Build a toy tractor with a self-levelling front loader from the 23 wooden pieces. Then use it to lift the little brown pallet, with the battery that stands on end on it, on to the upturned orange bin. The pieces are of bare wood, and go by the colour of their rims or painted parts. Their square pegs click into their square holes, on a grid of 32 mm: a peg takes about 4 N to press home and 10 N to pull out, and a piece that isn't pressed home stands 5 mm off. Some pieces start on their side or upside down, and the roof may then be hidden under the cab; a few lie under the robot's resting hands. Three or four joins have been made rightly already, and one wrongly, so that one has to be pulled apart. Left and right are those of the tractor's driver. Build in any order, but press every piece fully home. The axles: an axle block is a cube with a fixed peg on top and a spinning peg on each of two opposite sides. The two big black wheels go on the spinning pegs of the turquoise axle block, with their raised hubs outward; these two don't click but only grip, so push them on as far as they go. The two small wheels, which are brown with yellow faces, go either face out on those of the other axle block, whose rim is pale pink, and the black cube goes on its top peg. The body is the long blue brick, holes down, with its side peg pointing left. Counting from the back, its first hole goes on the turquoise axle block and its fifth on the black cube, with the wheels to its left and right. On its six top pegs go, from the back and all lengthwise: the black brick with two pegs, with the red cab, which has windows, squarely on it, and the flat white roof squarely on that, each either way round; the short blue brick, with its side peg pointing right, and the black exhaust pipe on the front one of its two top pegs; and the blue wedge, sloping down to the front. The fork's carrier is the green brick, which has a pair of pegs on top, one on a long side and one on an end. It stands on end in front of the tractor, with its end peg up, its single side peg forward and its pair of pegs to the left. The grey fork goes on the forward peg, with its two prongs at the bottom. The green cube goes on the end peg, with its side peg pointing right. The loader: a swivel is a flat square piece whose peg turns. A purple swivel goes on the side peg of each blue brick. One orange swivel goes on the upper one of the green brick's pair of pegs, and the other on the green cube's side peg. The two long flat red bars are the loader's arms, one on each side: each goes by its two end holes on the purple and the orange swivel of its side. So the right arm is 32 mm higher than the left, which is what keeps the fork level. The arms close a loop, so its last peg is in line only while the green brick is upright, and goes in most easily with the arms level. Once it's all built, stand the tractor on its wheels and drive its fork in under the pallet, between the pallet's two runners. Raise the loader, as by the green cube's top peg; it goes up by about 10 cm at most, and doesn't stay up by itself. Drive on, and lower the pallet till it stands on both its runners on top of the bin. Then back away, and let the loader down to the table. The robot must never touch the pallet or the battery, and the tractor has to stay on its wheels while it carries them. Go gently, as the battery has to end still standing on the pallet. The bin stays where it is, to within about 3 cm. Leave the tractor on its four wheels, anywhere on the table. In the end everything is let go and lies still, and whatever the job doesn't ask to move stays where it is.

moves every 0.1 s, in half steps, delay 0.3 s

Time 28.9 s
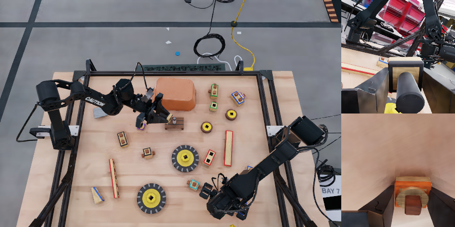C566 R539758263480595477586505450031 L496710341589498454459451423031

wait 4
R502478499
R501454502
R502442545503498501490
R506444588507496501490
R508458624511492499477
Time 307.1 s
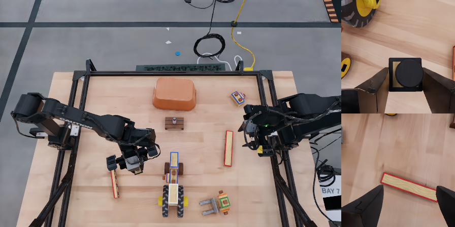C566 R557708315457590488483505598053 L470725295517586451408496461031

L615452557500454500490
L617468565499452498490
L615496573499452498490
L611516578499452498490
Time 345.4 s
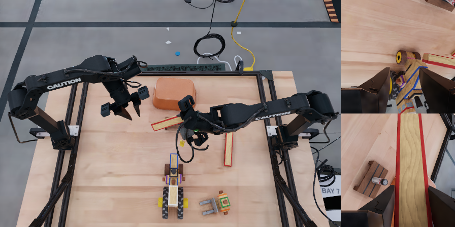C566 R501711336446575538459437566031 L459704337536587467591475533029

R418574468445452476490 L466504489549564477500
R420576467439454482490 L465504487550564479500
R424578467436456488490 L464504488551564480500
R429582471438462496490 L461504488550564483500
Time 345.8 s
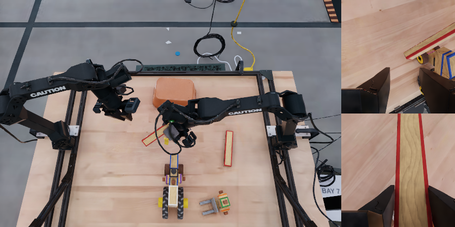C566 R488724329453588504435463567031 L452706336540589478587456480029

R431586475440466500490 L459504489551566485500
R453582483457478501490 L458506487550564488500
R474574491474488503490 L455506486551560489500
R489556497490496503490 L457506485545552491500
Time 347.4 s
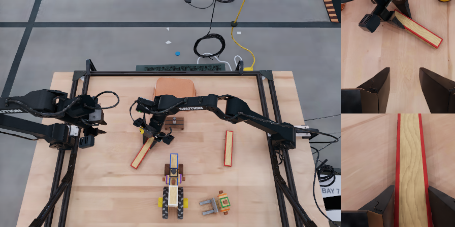C566 R470754320469573439413503549032 L435707331550587501509495401034

hold
hold
hold
hold
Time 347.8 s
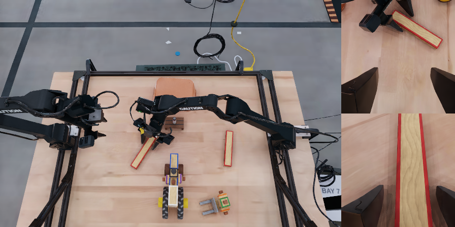C566 R470754320469573439413503548053 L435707331550587501509495401053

hold
R508484514
R518468529
R524432526505496502500
R525404511510488506500
R523388468528472516500
R526386437541458523500
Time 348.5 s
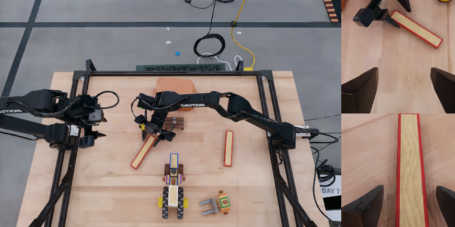C566 R472750324469573439413503549053 L435707331550587501509495401053

R530396419550448527500
R536404418553442529500
R543422423555440529500 L514508492495494503500
R545432426553440529500 L529514482488488507500
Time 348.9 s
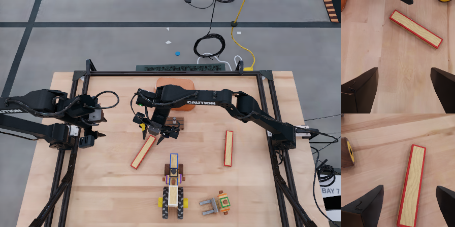C566 R478729317472581448405485527053 L435707331550587501509495401053

R551444432552438528500 L545528470476476518500
R554450437552436528500 L555538464467466528500
R558458444552436528500 L559544458465456536500
R560466448553436525500 L559544458465448540500
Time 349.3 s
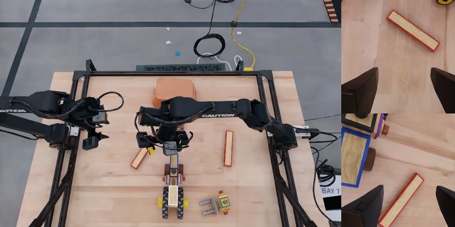C566 R487715303473591468410465476053 L438709329547589499516491402053

R563476453553438525500 L554546458469446543500
R564484459553438525500 L551546460472444544500
R564504466555438524500 L545552461479446544500
R564516471555438524500 L543556462484448546500
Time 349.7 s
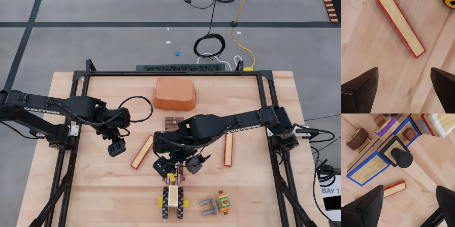C566 R498707293466593487439468428053 L449718321524596490550478416053

R554544478545450518500 L531560466490456540500
R542560485536462514500 L522560469493464532500
R515560494520480507500 L508552482496480518500
R496546498508492502500 L502540487499490507500
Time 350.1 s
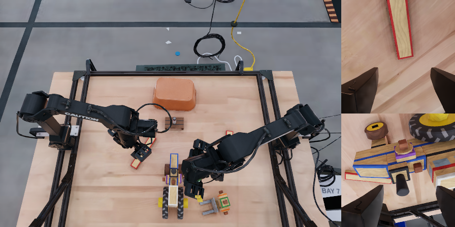C566 R510708288453588502481492402053 L456729313499598482582490443053

R490520503 L497520495
R497508499 L499508498
hold
hold
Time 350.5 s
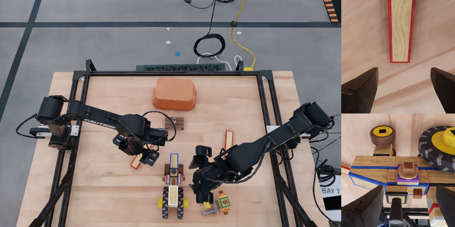C566 R512717288448585506494504400053 L458738309491597480589499454053

hold
hold
hold
R488518502 L496520498
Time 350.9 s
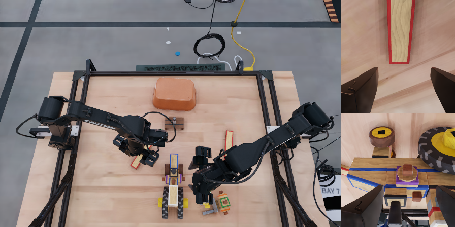C566 R512717288448585506494503400053 L458738309491597480589499455053

R476536502 L493542495498502501500
R469554502 L490560490
R465558499 L492566486
R472548500 L492554486
R480534502 L495538491
R491516500 L498518497
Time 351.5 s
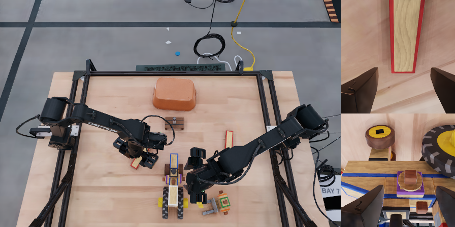C566 R507725288448585506493503400053 L456747308490597479589499454053

R497506499 L500506500
hold
hold
R501500497499500503460 L499500498500500500460
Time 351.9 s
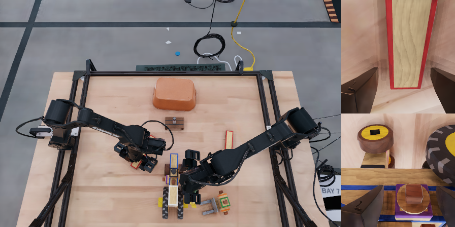C566 R504731288448585506493503400053 L455753306490597479589499454053

R501500497499500503460 L500500500500500500460
R501500497500500500460 L500500500500500500460
R500500500500498500470 L500500500500500500470
R499498498500500500470 L502500499500500500470
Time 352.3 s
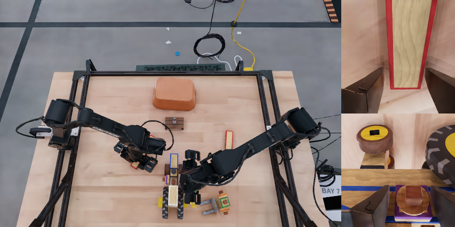C566 R504731288447585506494503400036 L455753306490597479589499454036

R500500500500500500470 L500500500500500500470
L500478500
L498456501
L506446494508518477490
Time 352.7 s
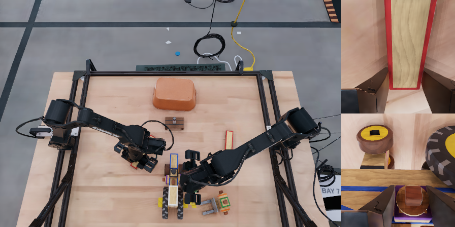C566 R504731288448585506494503400031 L455753306490597479589499454031

L507450489515536457490
L512458481522548442490
L517464477525550438490
L518472471528548436490
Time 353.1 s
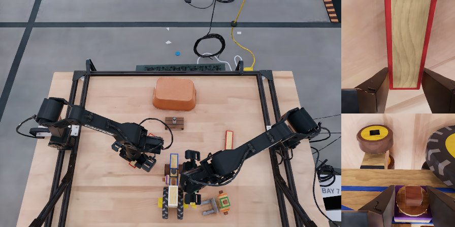C566 R504731288448585506494503400031 L456746305497598482585493448031

L520474470528546436490
L522476469530542435490
L523478468532540434490
L525482467532534431490
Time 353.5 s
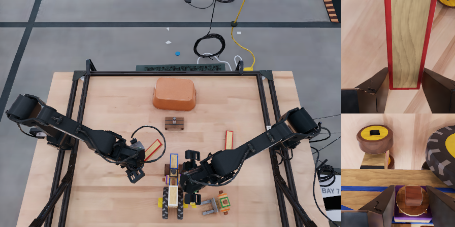C566 R504731288448585506494503400031 L460740301535593493554474420031

L526482465531530429490
L531482466530522428490
L537484468530516428490
L548488475525508438490
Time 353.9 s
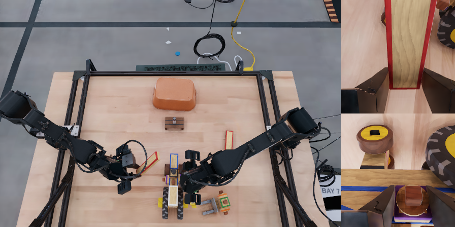C566 R504731288448585506494503400031 L466736295572569495516476404031

L555490483517504449490
L552492491509502472490
L545496498504500491490
L526498497
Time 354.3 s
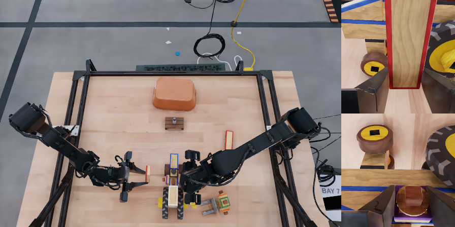C566 R504731288448585506494503400031 L475733289595530495497492400031

L508504498
hold
hold
hold
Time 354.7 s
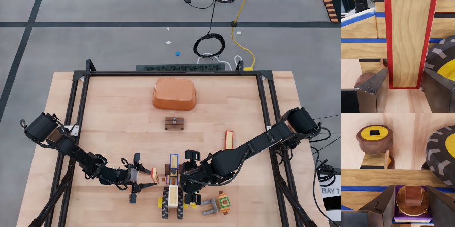C566 R504731288448585506494503400031 L483732289597522495496494400031

hold
L503502501
L509500500
L512502500
L512500500
L507502501
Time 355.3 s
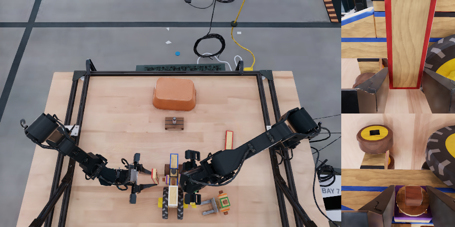C566 R504731288448585506494503400031 L483732288597522495496494400031

L506500499
L506500499
L507500501
L505502502
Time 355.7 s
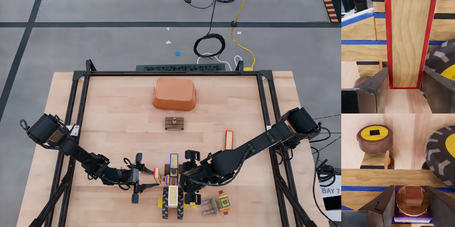C566 R504731288448585506494503400031 L485732289597522495496494400031

L504502500
L506500499
hold
hold
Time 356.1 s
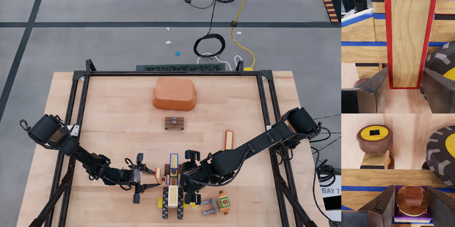C566 R504731288448585506494503400031 L486733289597522495497494400031

hold
hold
L502498499
R498498501 L507498501
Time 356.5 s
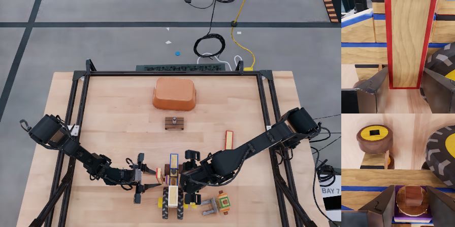C566 R504731288448585506494503400031 L487733288597522495497494400031

L507500501
R497498499499500503490 L507498501
R497498499 L507500501
L507498501
R497498502 L507498501
R495496503 L505498502499498498490
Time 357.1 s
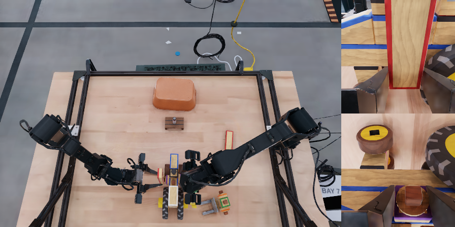C566 R504731288447585505494503400031 L488733288597522495496494400031

R494494501499502503490 L505498502
R494494501 L503496501
R497496502 L503496501
R497496502 L503496501
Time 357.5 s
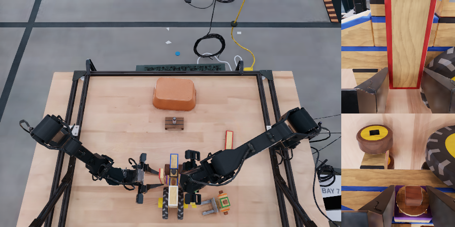C566 R504731288448585505494503400031 L489733288597522495497494400031

R497496502 L503496501
R496496500 L503496501
R496496500
R497496502 L503496501
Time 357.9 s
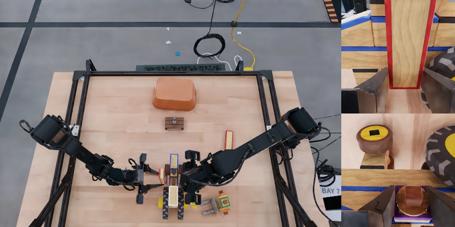C566 R504731288448585505494503400031 L489733288597522495497494400031

R497496502 L503496501
R496494500 L503496501
R498500501 L500498500
R502502499502500499490 L497500499
R504502500501500497490 L497502499500500500490
R504502500 L497504502
R503504498 L496504500501502502490
R503504498 L496502500
hold
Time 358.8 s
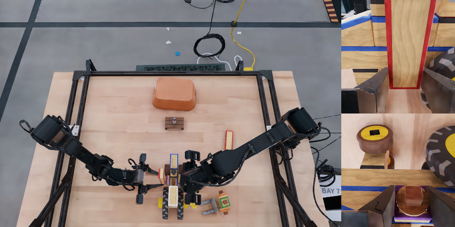C566 R504731288447585506494503400031 L489733288597522496497494400031

hold
R503502498
R503502498
hold
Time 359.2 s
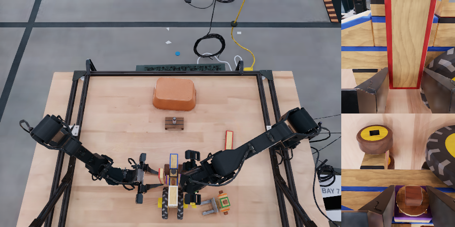C566 R504731288447585506494503400031 L489732288597522495496494400031

R498498501500500500524 L500500500500500500514
R497494502499502503524 L500500500499500498509
R497496499499502503521 L500498500499500498507
hold
R509484500 L500480500
R520466503 L500460500
R538444502492508493500 L500438500
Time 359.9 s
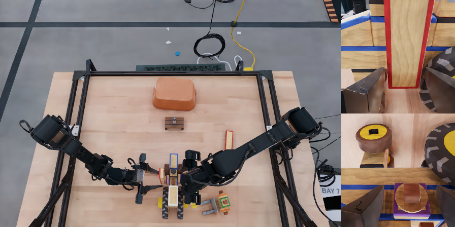C566 R504730288446584506493502400053 L488733288597522495496494400040

R549432502484514488500 L500426500
R561446498467528475500 L500418500
R569470496454540464500 L498416501
R566490495451548459500 L498420501
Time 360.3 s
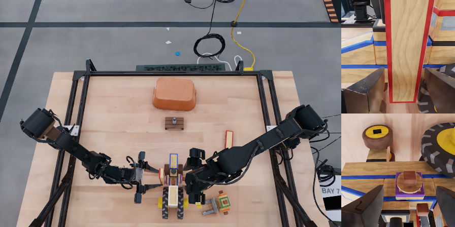C566 R509722288448586505490500401053 L488724288597522495496494400040

R560498496456550458500 L500422500
R554502495461550455500 L500438500
R552506494463552454500 L500452500
R551510492466552452500 L501476502
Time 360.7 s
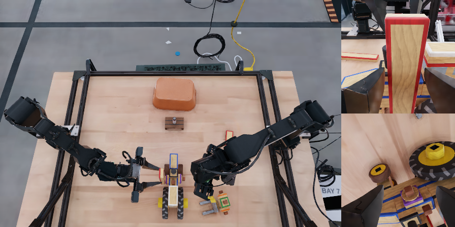C566 R523717286470595491460479411053 L488708288597522495496494400040

R551516492468552451500 L503488501
R549522489471552450500
R548530487474550450500
R536534482479542459500
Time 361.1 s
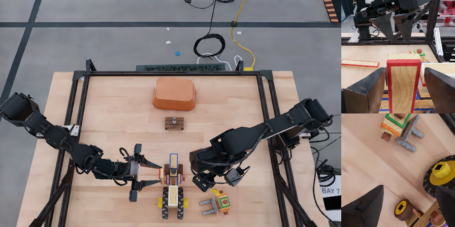C566 R535717283494596474424479438053 L488701288597522495496494400040

R528538480484534463500
R514534480491520480500
R506534483497508490500
R503520489
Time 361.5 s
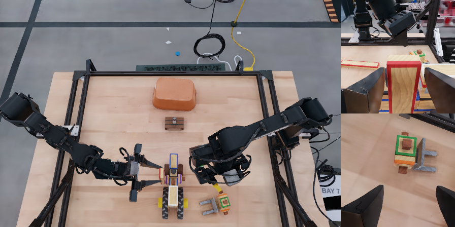C566 R544722279512590458405499469053 L488700288597522495496494400040

R501508497
hold
hold
hold
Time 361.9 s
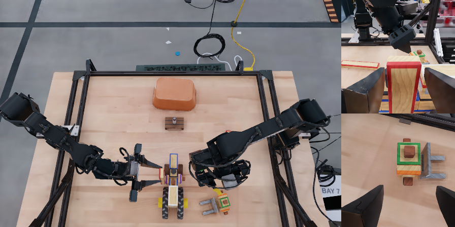C566 R546726275516588455403504474053 L488700288598522495496494400040

R501520490500500500493
R503540480500500500493
R507554471499500498495
R506558469
R504546475
R503534480
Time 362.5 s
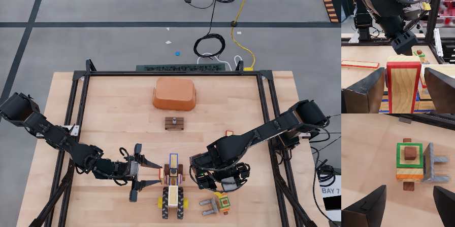C566 R546731273516588455403504474047 L488700288598522495496494400040

R501516490
R501506497
hold
hold
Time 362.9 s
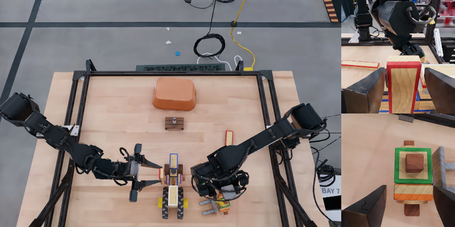C566 R547739268516588454403504474047 L488700288598522495496494400040

hold
R500500500500500500460 L500502500500500500461
R500500500501500502460 L500502500500500500461
R500500500500500500466 L498500501500500500470
R498500501500500500471 L500500500500500500470
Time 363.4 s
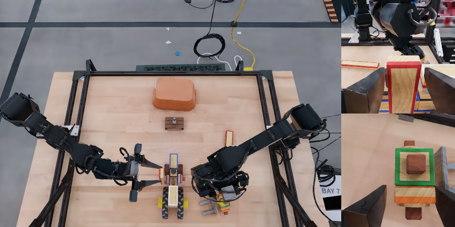C566 R547740268516588454403504474041 L488700288598522495496494400036

R498500501500500500470 L500502500500500500470
R502500499500500500471
hold
hold
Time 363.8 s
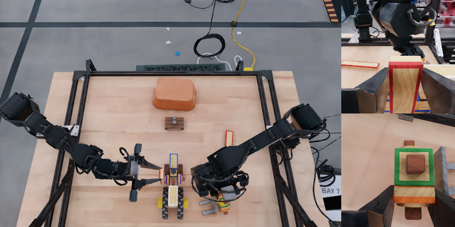C566 R547740268516588455403504475031 L488700288598521495496493400031

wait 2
R500478500 L502500515488500500490
R501454502502502499490 L501502530475500500490
R488432523519526501490 L501506543462502501490
R478428547535552501490 L502510547455502502490
R468440562541570504490 L502514552453502502490
R466456565541576507490 L502518552452502500490
R467468563535578513490 L502524547452502500490
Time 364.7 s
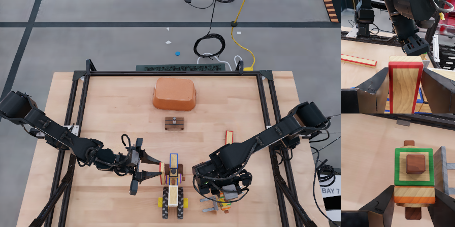C566 R546731271512591460401506485031 L489702294598520491496475403031

R466470561533580518490 L502528547453502502490
R467476560527578524490 L501532543453504502490
R465476559524578530490 L502536540451504503490
R463478560520578535490 L503540537453502502490
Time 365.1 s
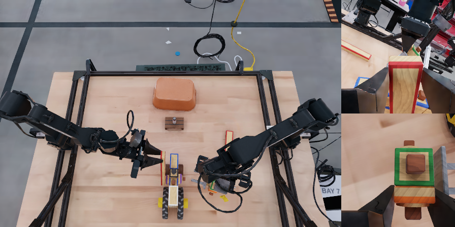C566 R538723282492599487407497537031 L489706304597517485497444417031

R460476559515578540490 L501540534453502502490
R456476560514574545490 L499534523463502500490
R451478560510570547490 L500528516472502500490
R441484550506558543490 L499516507487502501490
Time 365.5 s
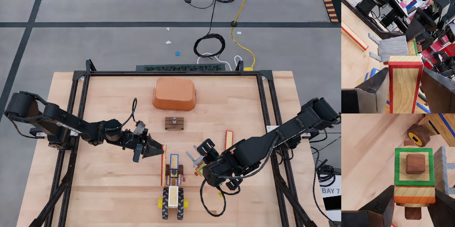C566 R529720294471595514442471576031 L490714312597512479497419441031

R435486539503548537490 L499504503
R440490520501526522490
R449494508500508509490
R473498501
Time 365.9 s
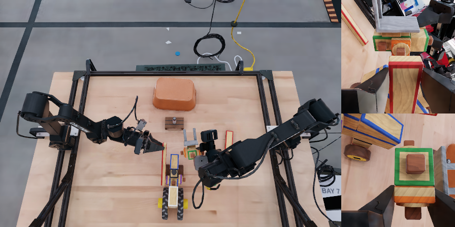C566 R516716306455582537492455589031 L490719314597508477497410456031

R491498500
hold
hold
hold
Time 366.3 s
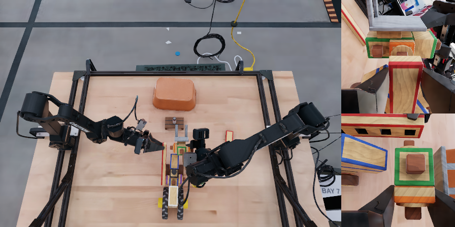C566 R508715308453578541500454589031 L490719315597509477498411455031

hold
R496500500501502502490
R491498500502504503490
R489498501
R488498500
R494500501
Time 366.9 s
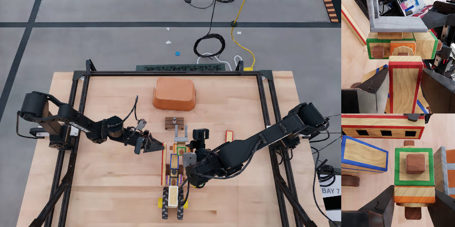C566 R507715308453578541501454589031 L490719315597509477497411455031

R494500501
R494500501
R494498501
R496500500
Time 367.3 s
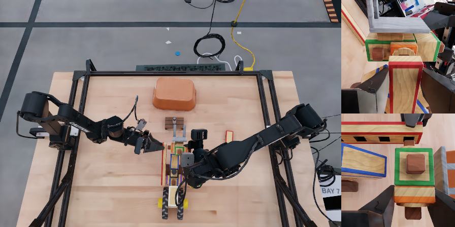C566 R505715308452577542503453588031 L490719315597509477497411455031

R493498499
R494502501
hold
hold
